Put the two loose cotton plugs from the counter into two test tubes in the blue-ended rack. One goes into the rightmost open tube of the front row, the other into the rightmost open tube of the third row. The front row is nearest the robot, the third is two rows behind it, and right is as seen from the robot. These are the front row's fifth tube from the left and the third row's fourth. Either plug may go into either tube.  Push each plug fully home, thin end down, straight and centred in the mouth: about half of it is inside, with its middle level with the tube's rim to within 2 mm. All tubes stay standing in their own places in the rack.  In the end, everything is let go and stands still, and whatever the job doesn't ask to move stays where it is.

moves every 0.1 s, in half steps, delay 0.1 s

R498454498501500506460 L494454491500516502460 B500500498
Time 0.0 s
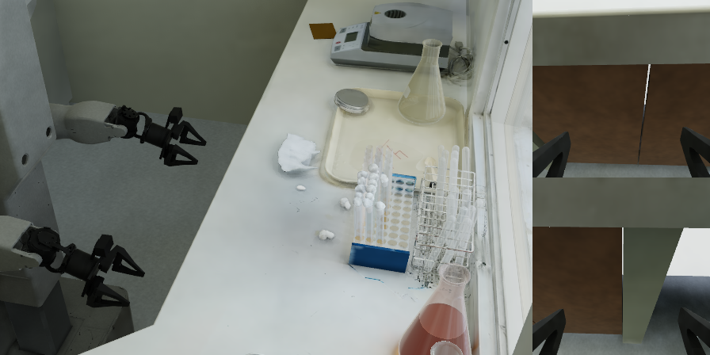C537 R428768506591538481479501402089e275756547 L456763628593534482480503402089e299756655 E500533

R494410499503500512460 L489404480501530504460
R499372496502500510460 L492370481504538499460
R501372494503500512479 L494368481504538499479
R499378494503500514495e532510341 L493374477504540501495
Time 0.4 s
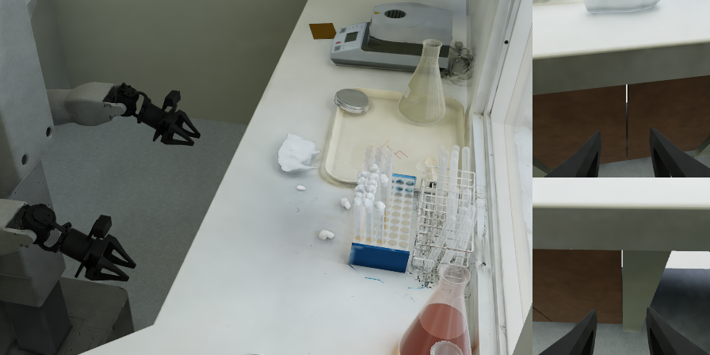C537 R427750506585549482479501402033e280758541 L453745623584538461458501409034e307756668 E500533

R499376494501500512500e531464167 L493374479504540501500
R490372494500498520500e549428094 L499370478504540501500
R483346496500496529500e589400070 L501370477504538499500
R484356500498496529500e591402117 L505416487503522497500e595474587
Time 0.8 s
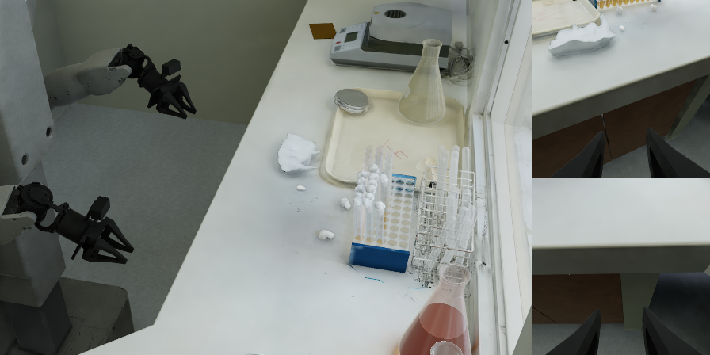C537 R429740504586548481476504403033e285759527 L452724619572540443438500422034e322755683 E500533

R477336497498488527500e589370136 L503414487504526499500e594430610
R474406504495494532500e561364175 L498496500504504501500
R468386503495490532500e562368238 L501466496504512501500e524428562
R469410507494494536500e550370292 L496472493501512504500e510418555
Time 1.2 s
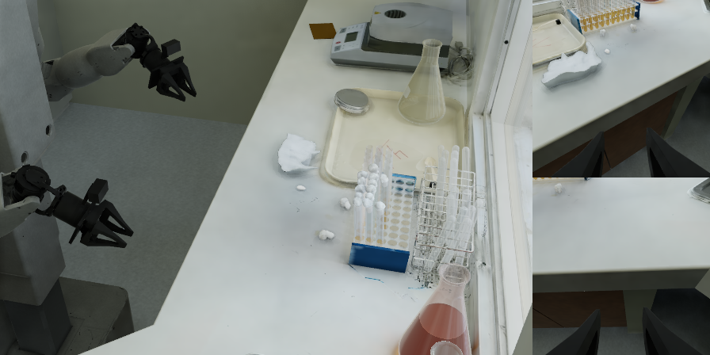C537 R430728503586549483476507403033e289754505 L452714617566539436430501428034e336748697 E500533

R467388499494488528500e545354309 L498418484503528503500e562386583
R473412500493492524500e531370362 L505430495506518499500
R480442500493496522500e516392415 L503454497504508499500
R486468501494500518500e503416467 L500482502e483408535
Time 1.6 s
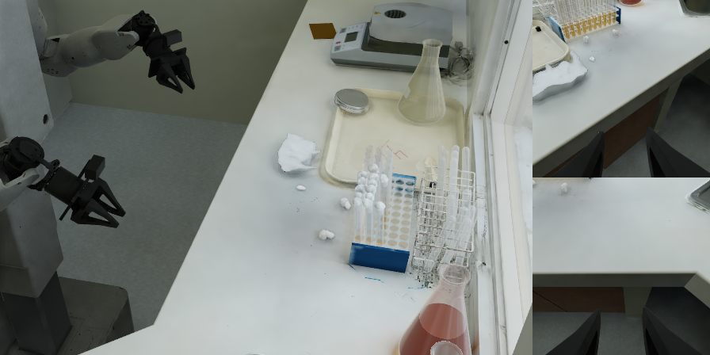C537 R427715503580558484478504403033e294738485 L452705615558540429422501437034e340733707 E500533

R492440502500494508500 L495448489501516506500e527388557
R494450501503496505500 L496444493503518503500
R497464497498504509500 L511452502505506495500
R496444499501498504500 L505436493502516500500e536392541
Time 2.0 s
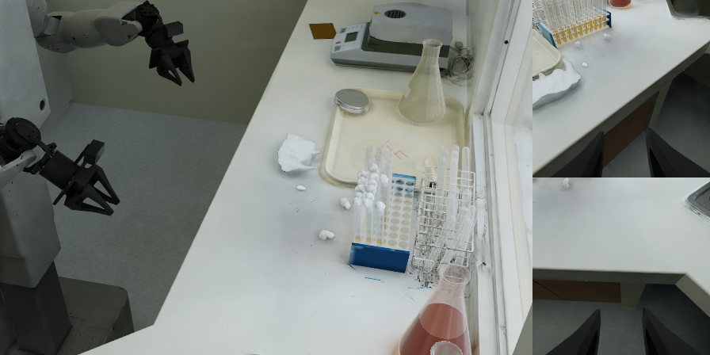C537 R426707502577562485480501402033e294724478 L452699614553541425418500442034e342717714 E500533

R495452505503498505500 L495450489501516506500e528388545
R495464497497502505500 L504452499504510499500e519392541
R497484505498506511500 L505474503
R495476507503504512500 L496494499
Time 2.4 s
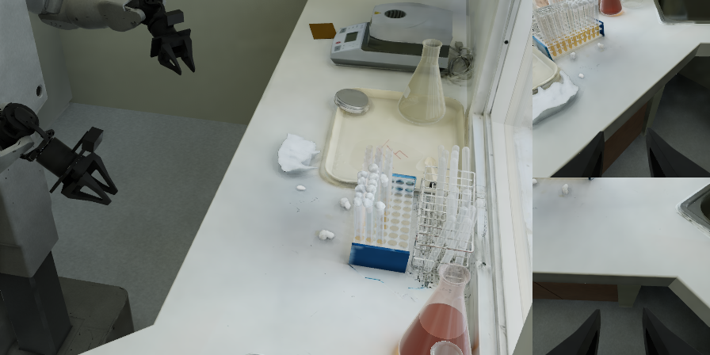C537 R426700502575564484480500402033e294714478 L452693613547541422415500448034e345702720 E500533

R497458503502504510500 L496494501
R495454503500502508500 L500488502
R495460503500502508500 L500486502e486428503
R494470501500502508500 L500492500e486430501
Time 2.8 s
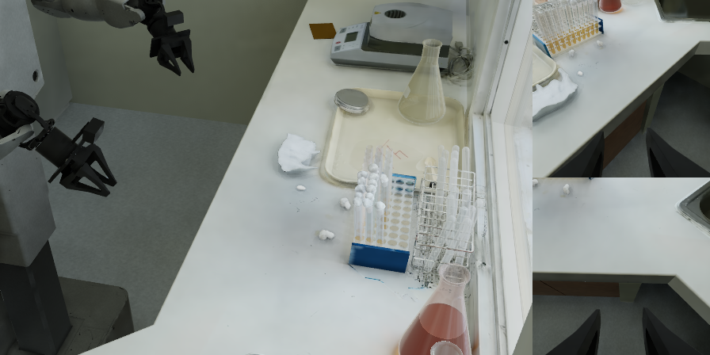C537 R426695502573566485479501402033e293705480 L452692613547542422415500448034e342692720 E500533

R495476503500502508500
R495478503501502506500 L498504500
R495478503 L498504500
R495482505501500504500 L500510498
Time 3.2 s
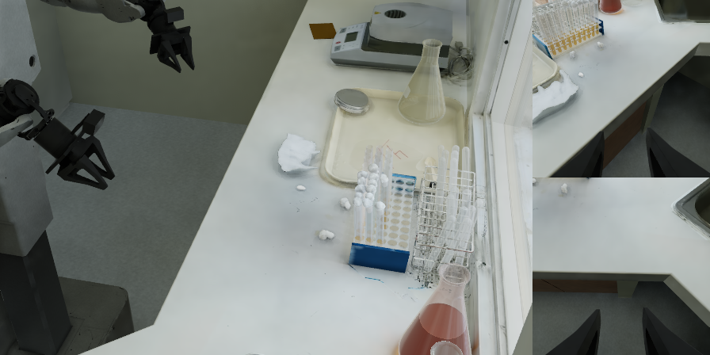C537 R425691502571569484478500402033e292697480 L452691613547542423415500448034e340683720 E500533

R497484505 L498512500
R497490505 L500506500
R497494503 L498504500
R497498503
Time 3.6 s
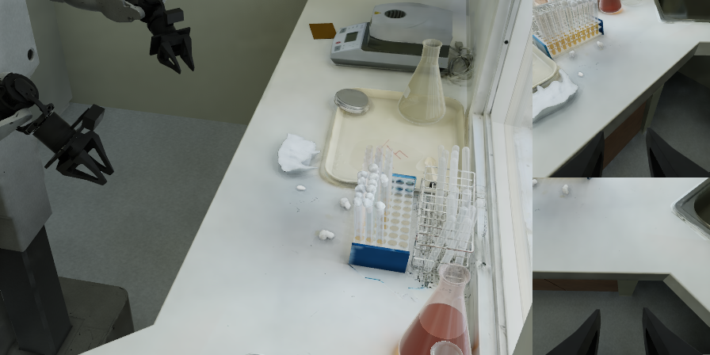C537 R425688502570570484478500403033e292693481 L452691613547542423415500448034e339680720 E500533

R497500503 L500506498
R497500503 L500504498
R497500503
R497500503
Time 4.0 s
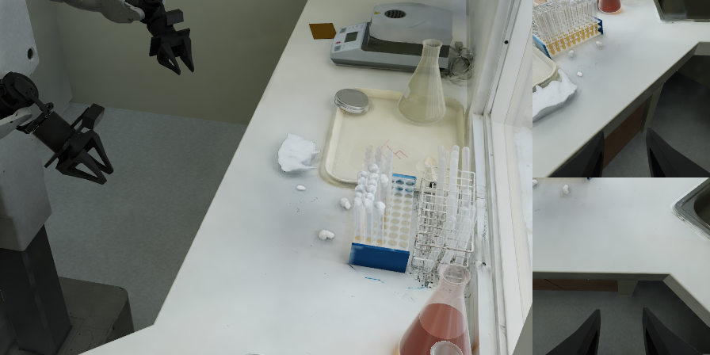C537 R425688502570570484478500403033e292693481 L452692613547542422414500448034e339679719 E500533

hold
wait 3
B505500500
B510499500
B515499500
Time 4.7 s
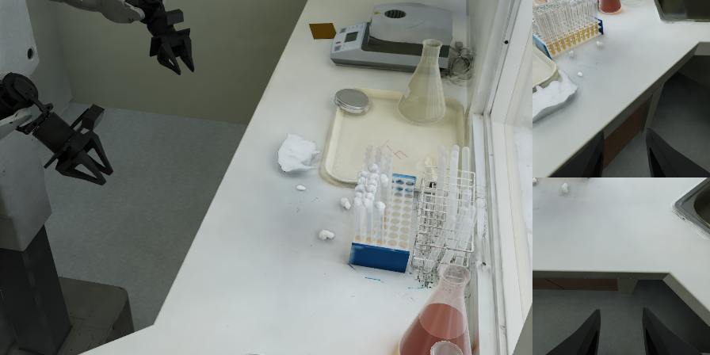C537 R425689502570570484478500403033e292693481 L452692613547542422414500448034e340679719 E500533

R500496500 B518498500
R500496500 B519498500
R500496500 B520497500
B520497500
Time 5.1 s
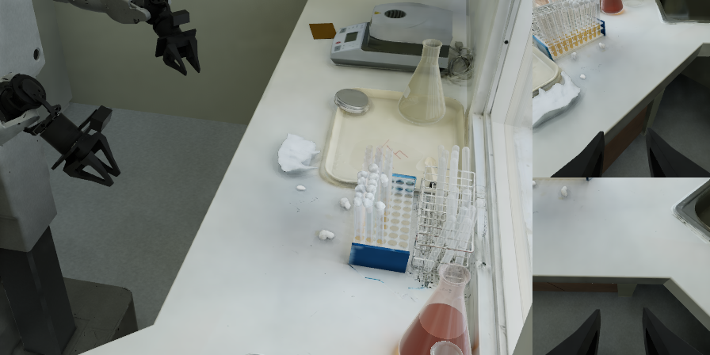C537 R429689501570570484478500403033e296693480 L456692612547542422414500448034e343679718 E500533

B520497500
R500496500 B520497500
B519497500
B519497500
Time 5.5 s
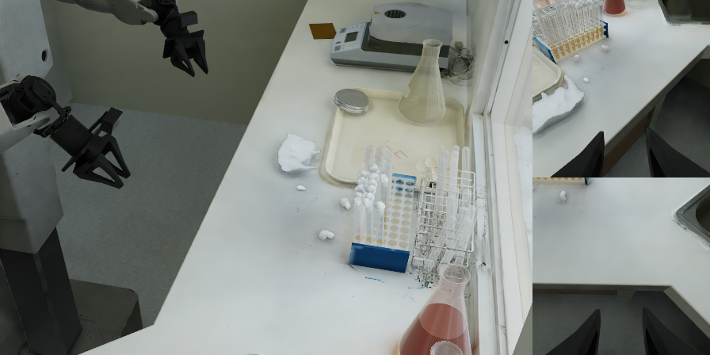C537 R434689499570570484478500403033e301693479 L461692610547542422414500448034e348679717 E500533

B519497500
B519497500
B520497500
B520497500
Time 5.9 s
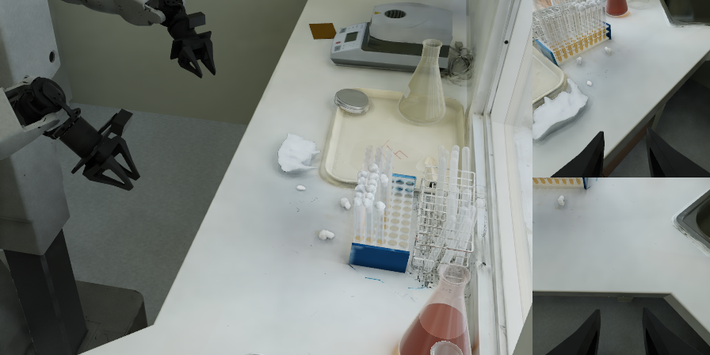C537 R439689498570570484478500403033e306693477 L466692609547542422414500448034e353679715 E500533

B520497500
B520497500
B519497500
B519496500
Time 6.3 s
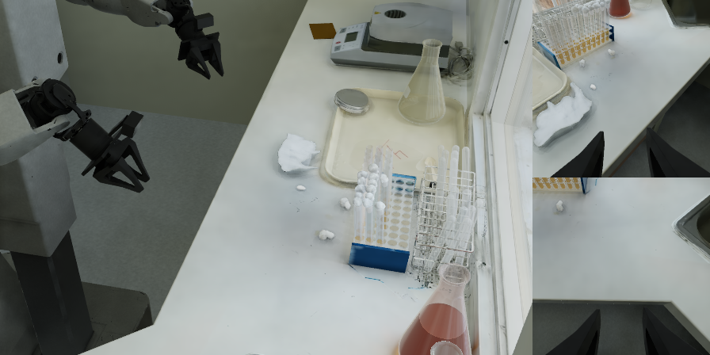C537 R444689496570570484478500403033e311693476 L471692607547542422414500448034e358679714 E500533

B519496500
B519496500
B520497500
B520497500
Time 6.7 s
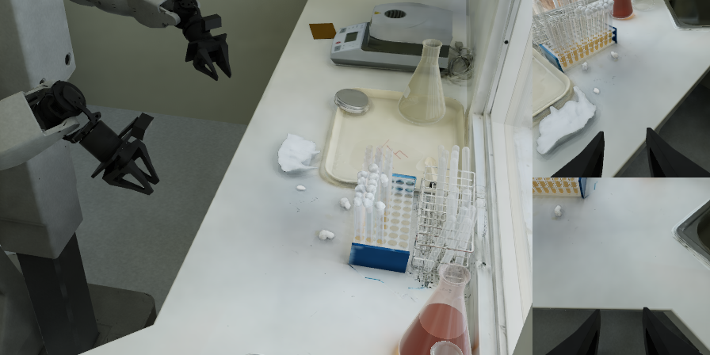C537 R448689495570570484478500403033e315693474 L475692605547542422414500448034e363679712 E500533

B520497500
B520497500
B519497500
B519497500
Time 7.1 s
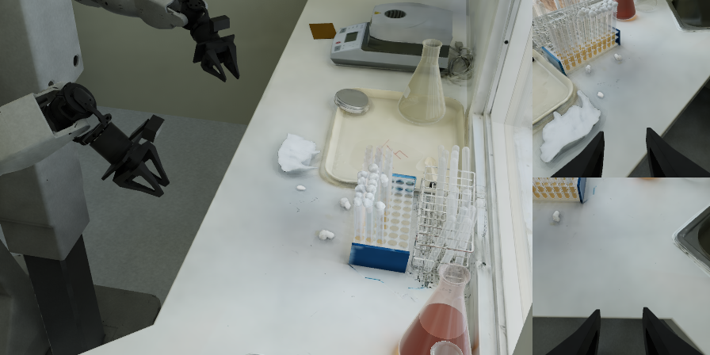C537 R453689493570570484478500403033e320693472 L480692604547542422414500448034e367679710 E500533

B519497500
B519497500
B520497500
B520497500
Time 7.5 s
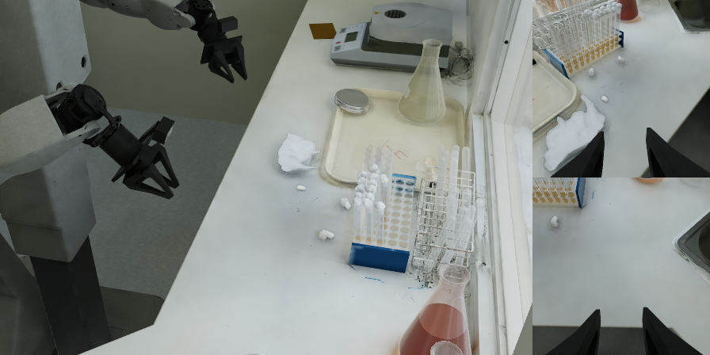C537 R458689491570570484478500403033e325693471 L485692602547542422414500448034e372679709 E500533

B520497500
B520497500
B519497500
B519497500
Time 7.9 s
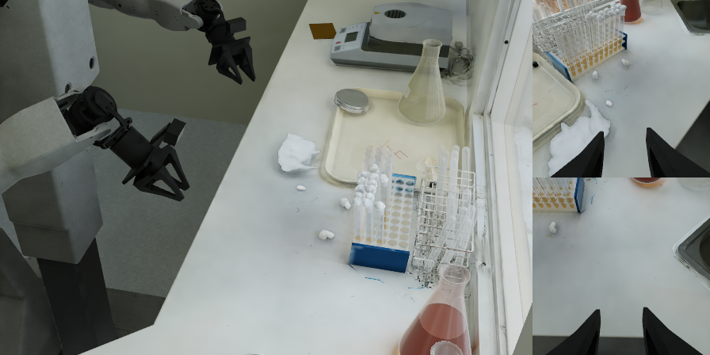C537 R463689490570570484478500403033e330693469 L490692601547542422414500448034e377679707 E500533

B519497500
B520497500
B520497500
B520496500
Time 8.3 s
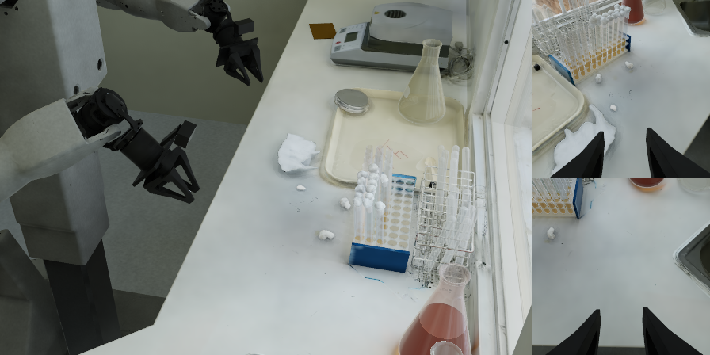C537 R467689488570570484478500403033e334693468 L494692599547542422414500448034e382679706 E500533

B520496500
B519496500
B519497500
B519497499
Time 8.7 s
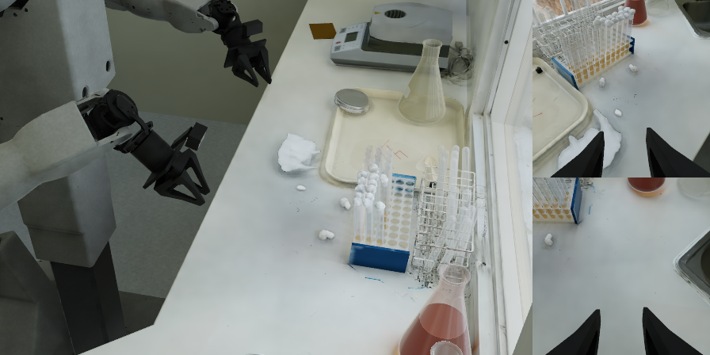C537 R472689487570570484478500403033e339693466 L499692597547542422414500448034e387679704 E500533

B519497500
B520497500
B520497500
B520497500
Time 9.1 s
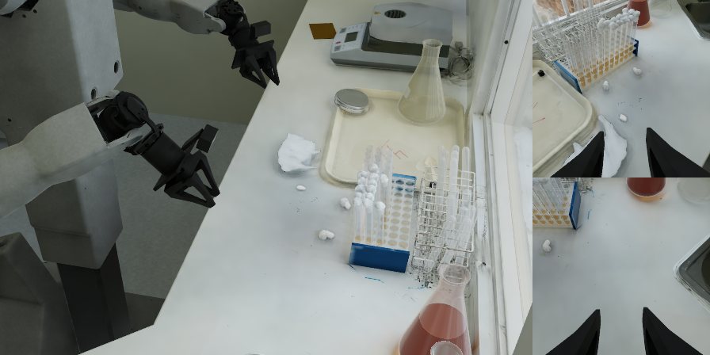C537 R477689485570570484478500403033e344693465 L504692596547542422414500448034e391679703 E500533

B515497500
B510498500
R500496500 B505498500
hold
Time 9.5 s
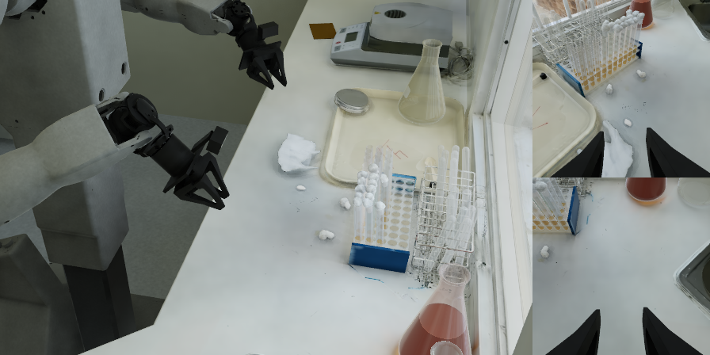C537 R481689484570570484478500403033e348693463 L508692595547542422414500448034e395680701 E500533

hold
hold
L505514476500496502500
L509528451503490503500
L513530440501488504500
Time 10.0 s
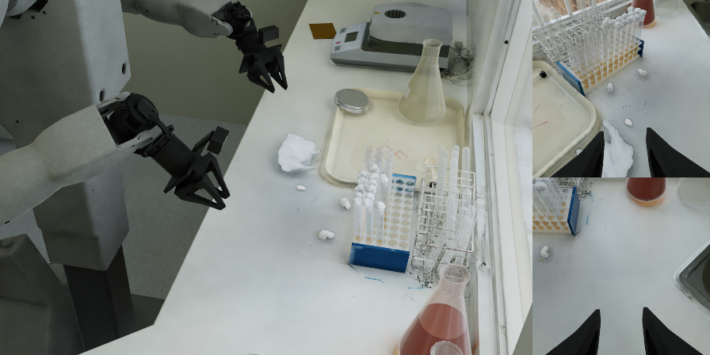C537 R481689484570570484478500403033e348693463 L508696592548544424416499446034e396681699 E500533

L519520440500488502500
L520524442503486503500
L518526441503488503500
L515526439501488504500
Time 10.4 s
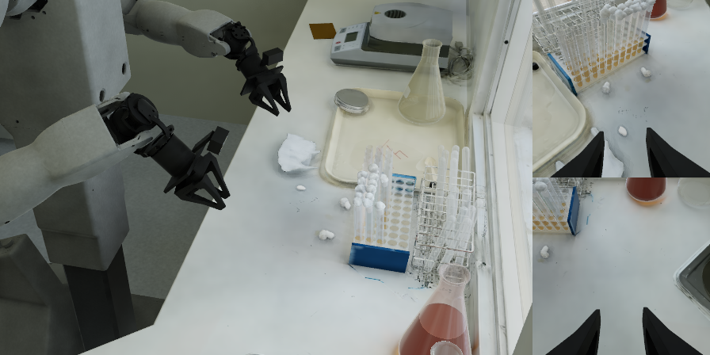C537 R481689484570570484478500403033e348693463 L510703580553547429421499439034e399691688 E500533

L518528441503486503500
L516526441503488503500
L515526437501488504500
L517528439503488503500
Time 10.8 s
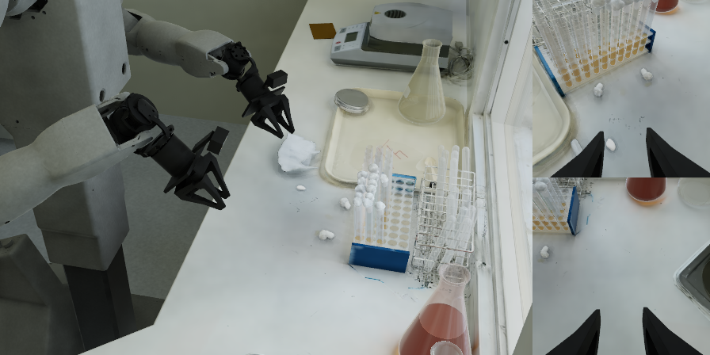C537 R481689484570570484478500403033e348693463 L513710568557550436426498433034e401700674 E500533

L515528439503488505500e519526436
L515528437501488506500e521522436
L517528439503488503500
L516528441503488503500
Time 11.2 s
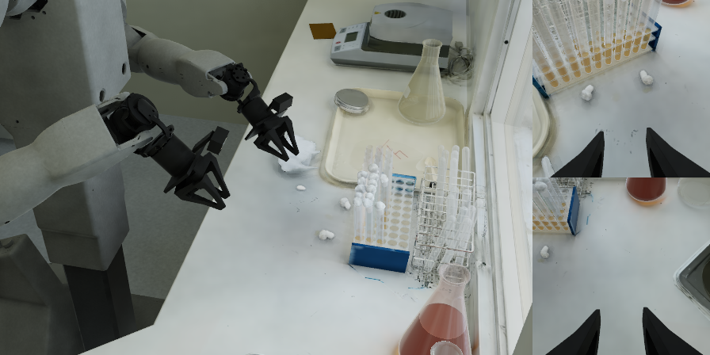C537 R481689484570570484478500403033e348693463 L515718557561554443432499426034e403705661 E500533

L510528434501488506500
L514530435501486506500
L514530435503488505500e513512428
L514532435503490505500e518508433
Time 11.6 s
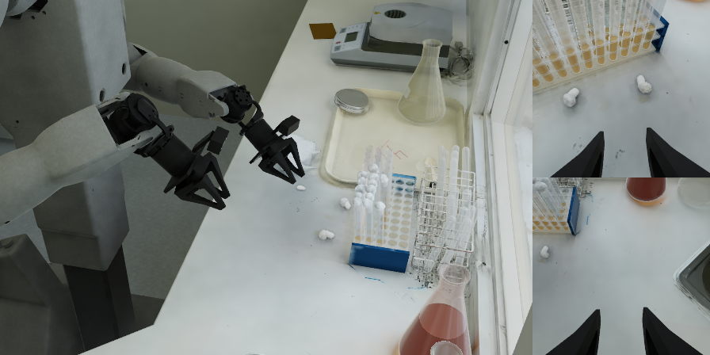C537 R481689484570570484478500403033e348693463 L518725545565557450440499420034e404710646 E500533

L520532444503488503500
L523532454503488503500
L510516461500494502500
L512514473
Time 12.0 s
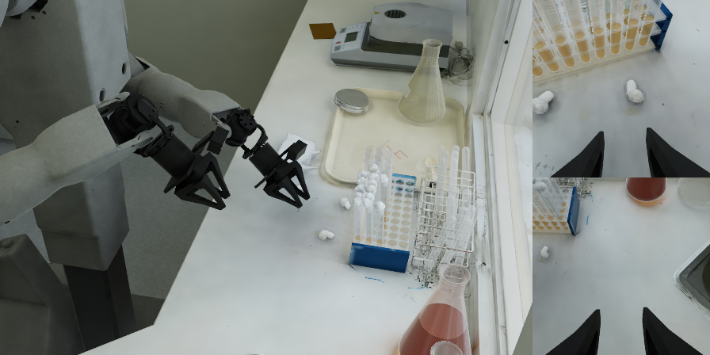C537 R481689484570570484478500403033e348693463 L521733535566561456445499416034e406711634 E500533

L519518485500496500500
L522518489
L516514488e523494495
L514508489500498502500e524494499
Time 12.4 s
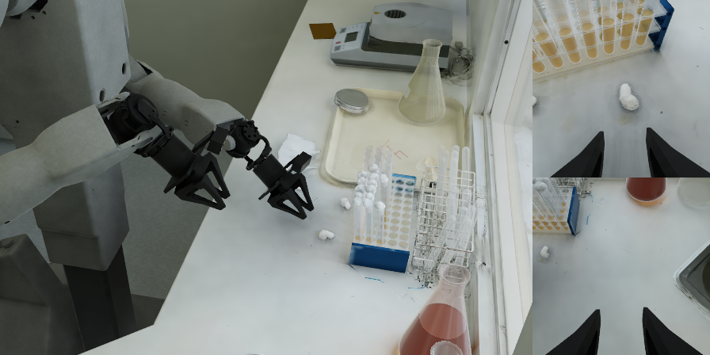C537 R481689484570570484478500403033e348693463 L523737532567561458447499415034e408712629 E500533

L513506493
L514506499
L509508496
L509508494
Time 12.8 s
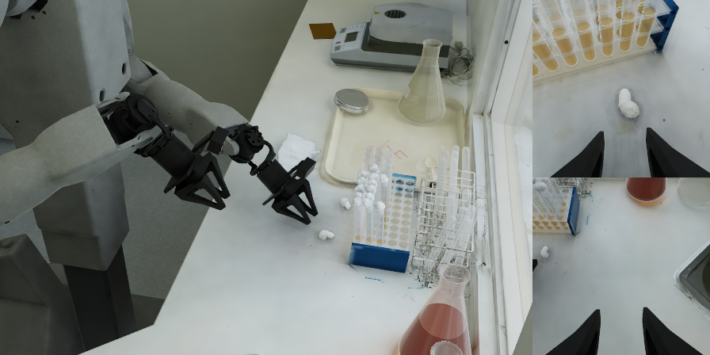C537 R481689484570570484478500403033e348693463 L525740530567562458447500415034e411711629 E500533

L509504494500498500500
L505498495
L501496494e509496502
L502494498e507496505
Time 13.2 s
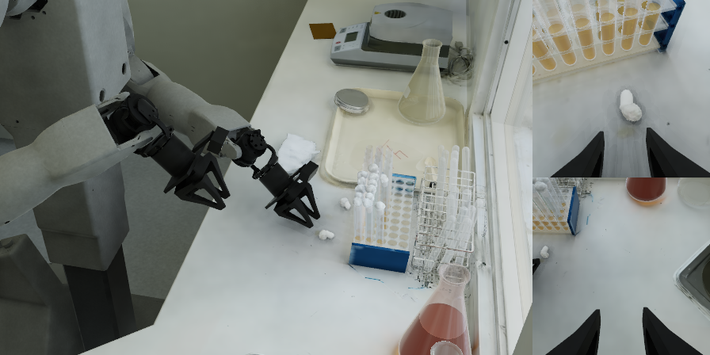C537 R481689484570570484478500403033e348693463 L526741530567562459448500415034e412711628 E500533

L502494500
L503496505
L503498505
hold
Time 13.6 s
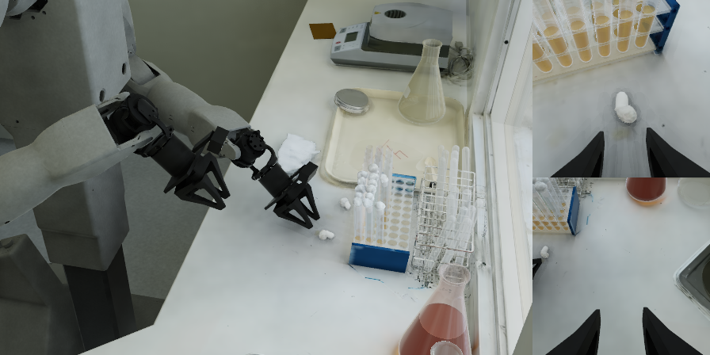C537 R481689484570570484478500403033e348693463 L526741529567562459448499415034e413711628 E500533

hold
L500496500
L500496500
hold
hold
hold
L500496500
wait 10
L500496500
L509500494
L516504490
L514502491
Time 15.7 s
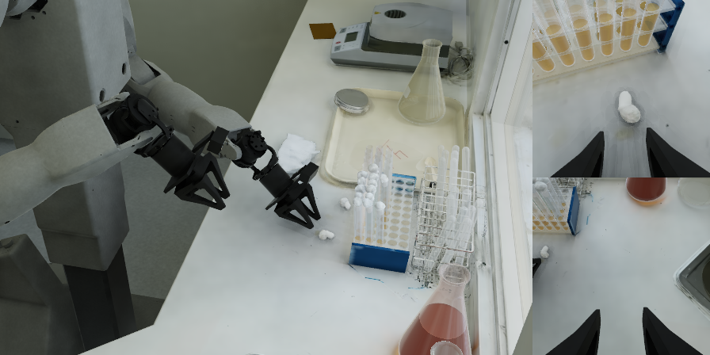C537 R481689484570570484478500403033e348693463 L527742529567562459448500414034e413711628 E500533

L511498485
L509502486
L511504485e520494498
L511502487498502500495e520492500
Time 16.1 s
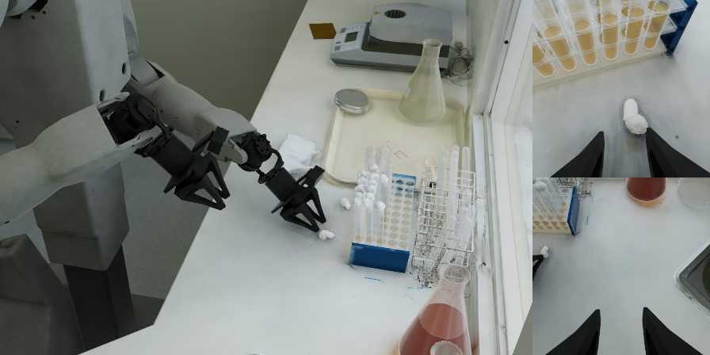C537 R481689484570570484478500403033e348693463 L530743528567562459448500414034e416711626 E500533

L511502487500502500495
L513504495500500498494
L509502494
L503498495500502500490
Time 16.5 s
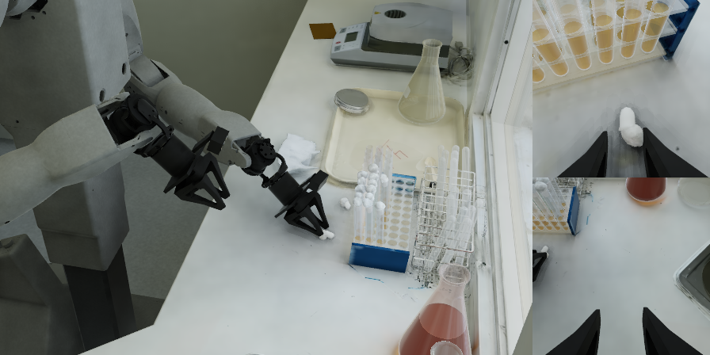C537 R481689484570570484478500403033e348693463 L532745527567562459448499415027e419710626 E500533

L501496496500502500490
L501494496500500500490
L499496496500500500491
L499496496500500500495
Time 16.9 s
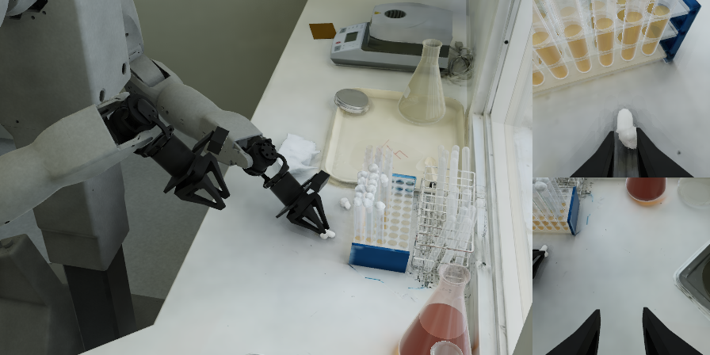C537 R481689484570570484478500403033e348693463 L532745526567562458448499415017e419710626 E500533

L499496496500500500495
L499496496500500500495
L499496496500500500505
L500496498
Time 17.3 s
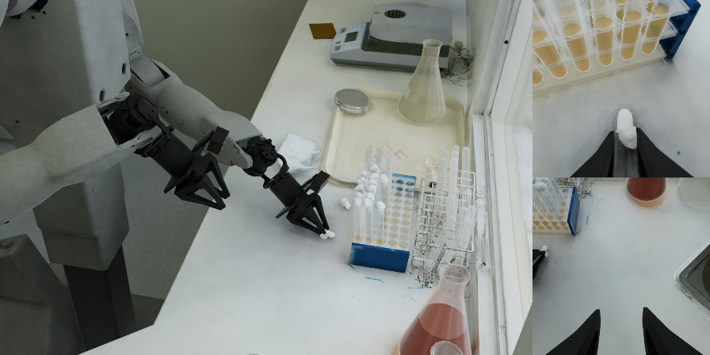C537 R481689484570570484478500403033e348693463 L532745526567562458448499415017e419710626 E500533

hold
hold
hold
hold
L500496500
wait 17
L492472502507510494500
L484448503515520486500
L490446508520526481500
L502454516522526479500
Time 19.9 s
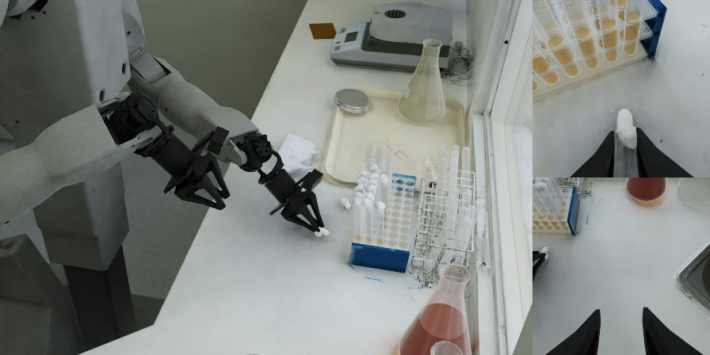C537 R481689484570570484478500403033e348693463 L528739524566561455438510422017e423709632 E500533

L508460517522526481500
L508462517524526480500
L509462514524526480500
L511456512522526479500
